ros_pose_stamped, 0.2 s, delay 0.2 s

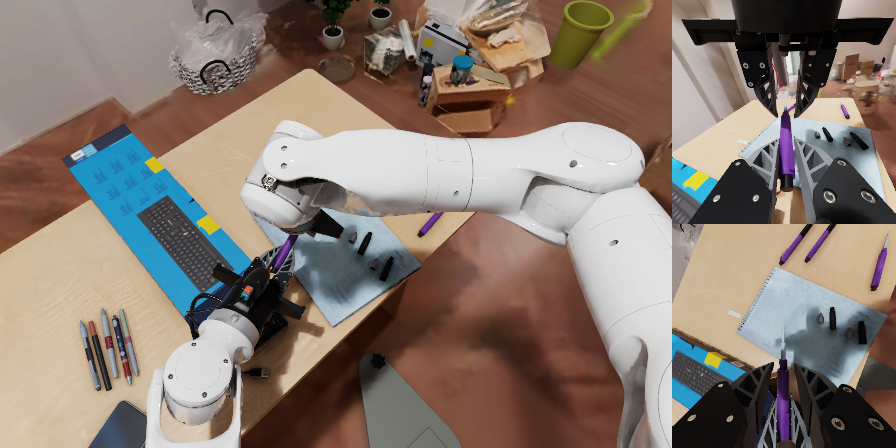R 484 -186 145, 27 -18 -95, -89 -42 -18, 27. L 467 -147 130, 47 -84 -27, -88 -43 -18, 14. Camera 155 2 763, 40 -34 -85, -64 -77 0
right_pose: {position: {x: 0.4841, y: -0.1862, z: 0.1450}, orientation: {x: 0.826, y: -0.539, z: 0.165, w: 0.001}}
right_gripper: {position: 0.0275}
left_pose: {position: {x: 0.4671, y: -0.1465, z: 0.1303}, orientation: {x: 0.646, y: -0.466, z: 0.547, w: 0.258}}
left_gripper: {position: 0.0139}

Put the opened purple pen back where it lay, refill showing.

right_pose: {position: {x: 0.4801, y: -0.1775, z: 0.1434}, orientation: {x: 0.829, y: -0.535, z: 0.166, w: 0.000}}
right_gripper: {position: 0.0282}
left_gripper: {position: 0.0000}
